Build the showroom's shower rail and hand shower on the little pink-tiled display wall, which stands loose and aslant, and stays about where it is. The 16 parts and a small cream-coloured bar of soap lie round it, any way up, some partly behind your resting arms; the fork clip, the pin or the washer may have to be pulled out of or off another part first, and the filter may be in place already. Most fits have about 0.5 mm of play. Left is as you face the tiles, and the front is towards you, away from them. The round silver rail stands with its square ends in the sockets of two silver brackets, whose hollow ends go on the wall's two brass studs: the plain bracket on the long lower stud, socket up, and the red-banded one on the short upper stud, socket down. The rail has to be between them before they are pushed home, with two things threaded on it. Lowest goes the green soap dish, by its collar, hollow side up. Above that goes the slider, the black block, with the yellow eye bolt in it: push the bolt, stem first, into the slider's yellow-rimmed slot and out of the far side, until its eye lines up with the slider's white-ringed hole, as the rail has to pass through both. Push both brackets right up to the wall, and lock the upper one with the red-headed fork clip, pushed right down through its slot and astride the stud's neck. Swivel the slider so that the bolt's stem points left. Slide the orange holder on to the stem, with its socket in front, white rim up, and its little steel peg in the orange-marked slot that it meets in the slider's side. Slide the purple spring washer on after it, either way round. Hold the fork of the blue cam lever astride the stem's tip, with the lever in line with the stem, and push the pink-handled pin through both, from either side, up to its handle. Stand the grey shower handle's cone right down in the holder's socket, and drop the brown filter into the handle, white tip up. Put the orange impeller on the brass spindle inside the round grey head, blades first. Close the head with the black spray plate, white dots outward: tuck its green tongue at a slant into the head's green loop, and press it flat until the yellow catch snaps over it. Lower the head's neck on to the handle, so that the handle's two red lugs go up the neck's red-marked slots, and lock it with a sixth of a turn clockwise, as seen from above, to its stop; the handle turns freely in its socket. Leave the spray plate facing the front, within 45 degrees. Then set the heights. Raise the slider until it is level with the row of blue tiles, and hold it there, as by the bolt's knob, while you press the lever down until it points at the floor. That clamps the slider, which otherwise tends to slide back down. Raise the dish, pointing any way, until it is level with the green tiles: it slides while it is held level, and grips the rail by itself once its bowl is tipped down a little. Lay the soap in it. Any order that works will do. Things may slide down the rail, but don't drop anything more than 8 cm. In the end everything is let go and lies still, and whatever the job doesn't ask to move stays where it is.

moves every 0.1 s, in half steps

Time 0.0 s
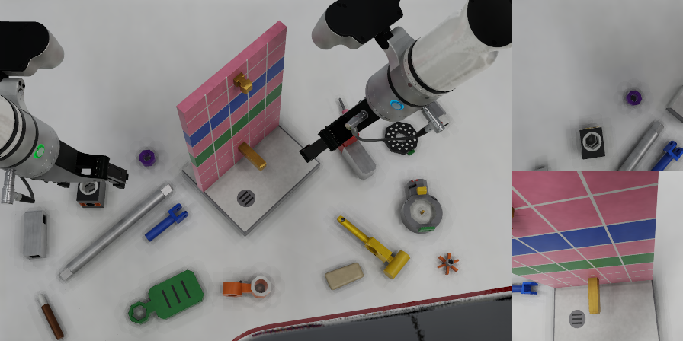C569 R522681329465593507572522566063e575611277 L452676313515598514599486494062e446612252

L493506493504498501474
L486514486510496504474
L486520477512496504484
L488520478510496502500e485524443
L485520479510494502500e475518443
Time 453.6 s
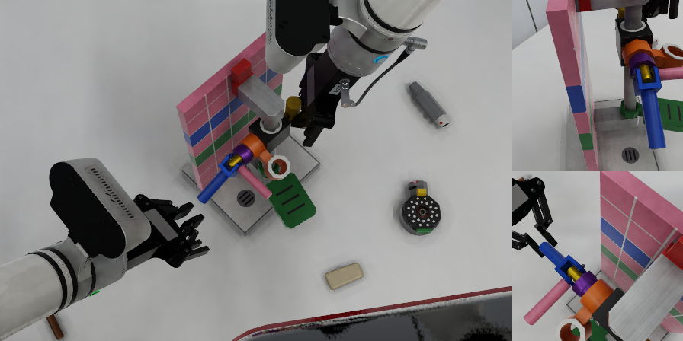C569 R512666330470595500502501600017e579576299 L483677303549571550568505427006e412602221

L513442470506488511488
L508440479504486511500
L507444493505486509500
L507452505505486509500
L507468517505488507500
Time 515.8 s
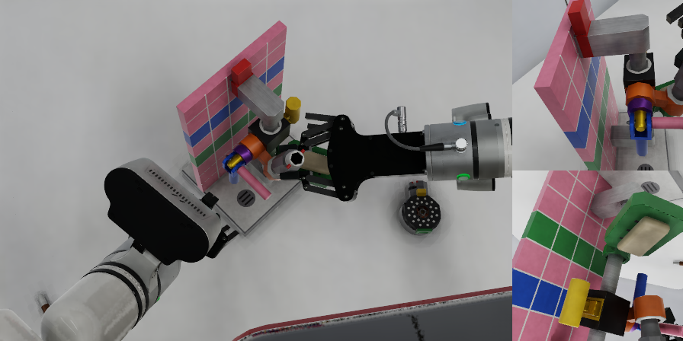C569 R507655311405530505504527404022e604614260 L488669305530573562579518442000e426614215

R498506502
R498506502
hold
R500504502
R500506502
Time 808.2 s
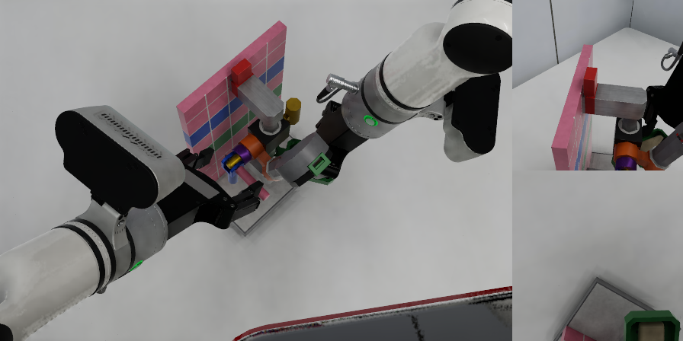C569 R516675321469595506478499403029e589581296 L494654307549566556579493440058e430616216

R504482499 L491506470
R504482501 L491506472
R504482501 L491506472
R504484501 L491506472
R504484499 L491506472
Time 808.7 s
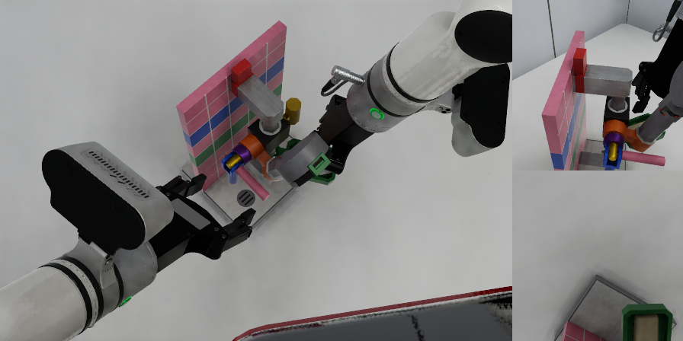C569 R517671321469595506478499403029e591579297 L492655300549566556579493440058e428614207

R504482501 L491506472500500498500
R504482501 L491506470
R504482501 L489508470
R504484499 L491508470502500500500
R504484499 L492506472
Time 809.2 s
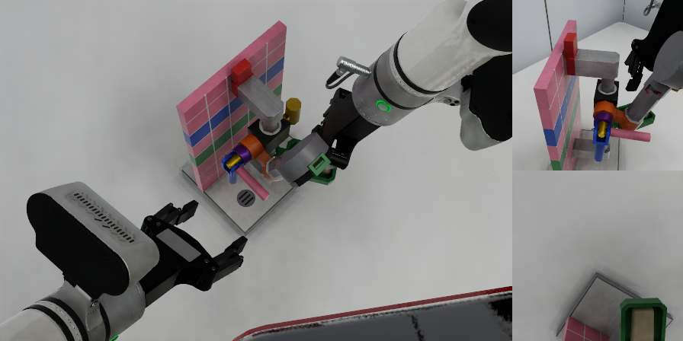C569 R518667321469595506478499403029e592577297 L490657293550565557579493439058e427610198

R504486499 L491506472
R506488499 L491506472
R507490497500502502500 L491506470500498498500
R507490497 L491506470
R507492497 L491508470
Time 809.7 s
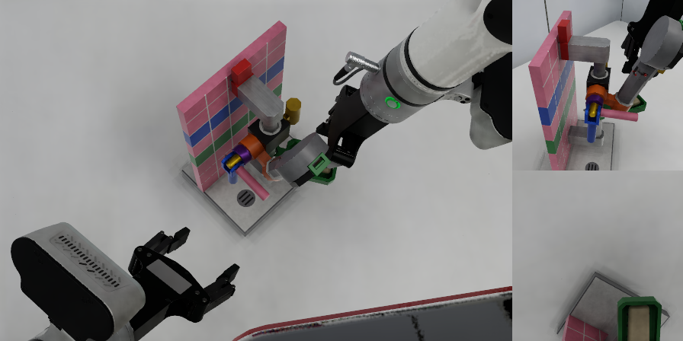C569 R519664320468594506477499403029e595575297 L488658286550565558579493440058e427606189

R507490497 L491506472
R512484492497502504500 L495502483
R516478490495504507500 L497500493
R519478493495506507500 L502500500
R517478493497506506500
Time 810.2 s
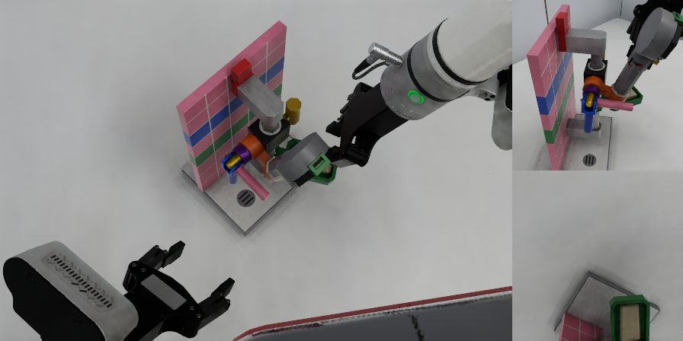C569 R521660318463593504474494404029e600573295 L487659283550565558580493440058e426603186

R516476490497504508500
R516476490497504508500
R515484496497504504500
R509480497495504505500
R507474497494504509500e522504488
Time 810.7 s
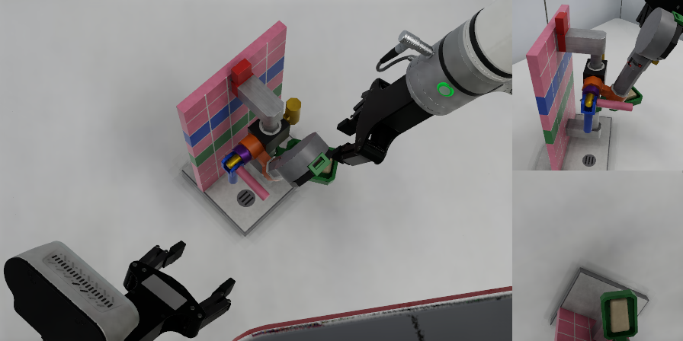C569 R523654317457590503472489405029e606572293 L487659283550565558579493440058e426603186

R510472500494506509500e525504486
R511476496493506507500
R507480497495504505500
R502480502495504507500
R499476506493504507500
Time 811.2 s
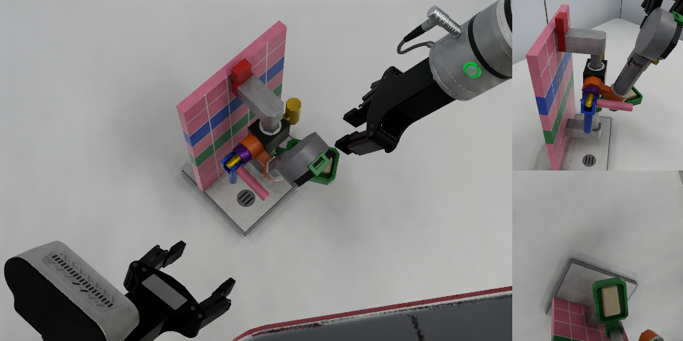C569 R524647317451587500469482407029e610572290 L487659284550565558579493440058e426603186

R496474510493506507500
R494472509495506507500
R494472509494506509500
R499480508495504507500
R497484508495504505500
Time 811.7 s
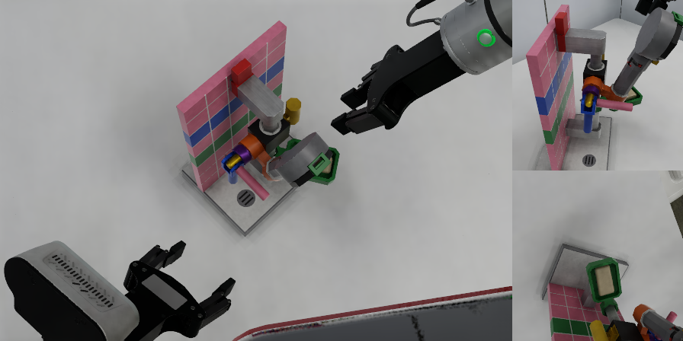C569 R522641319445583498466475409029e611571290 L487659284550565558579493440058e426603186

R492480511495504505500
R488476512495502505500
R486476512495502505500
R484478510495502505500
R486478510495502505500
